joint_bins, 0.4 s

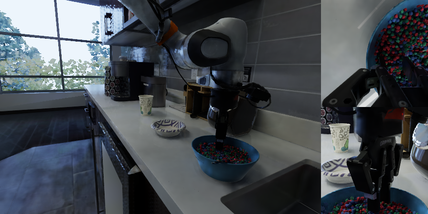R joints -7 25 -33 -108 17 130 -147, 501 -379 58, 0 0 -100, -99 -16 0, 32. Camera -10 -441 275, 86 45 -22, 47 -88 3

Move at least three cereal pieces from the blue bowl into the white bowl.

125 129 130 130 128 126 126 0
